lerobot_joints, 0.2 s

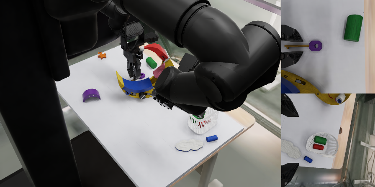R joints 2 -86 66 -135 -68 -3 -41, 243 -263 175, 56 15 -82, 26 -97 0, 106. L joints -41 37 -84 -85 118 29 57, 308 137 26, 3 0 -100, -1 -100 0, 26. Camera -320 -720 898, 45 58 -68, 79 -61 0
{"right_j1.pos": 1.8, "right_j2.pos": -86.1, "right_j3.pos": 66.2, "right_j4.pos": -134.7, "right_j5.pos": -67.6, "right_j6.pos": -2.9, "right_j7.pos": -41.4, "right_grip.pos": 98, "left_j1.pos": -41.1, "left_j2.pos": 36.5, "left_j3.pos": -84.2, "left_j4.pos": -85.3, "left_j5.pos": 118.2, "left_j6.pos": 29.2, "left_j7.pos": 57.4, "left_grip.pos": 24}

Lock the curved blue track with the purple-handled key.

{"right_j1.pos": 1.8, "right_j2.pos": -86.1, "right_j3.pos": 66.2, "right_j4.pos": -134.7, "right_j5.pos": -67.6, "right_j6.pos": -2.9, "right_j7.pos": -41.4, "right_grip.pos": 98, "left_j1.pos": -41.0, "left_j2.pos": 35.8, "left_j3.pos": -84.7, "left_j4.pos": -83.6, "left_j5.pos": 117.4, "left_j6.pos": 29.1, "left_j7.pos": 56.3, "left_grip.pos": 23}
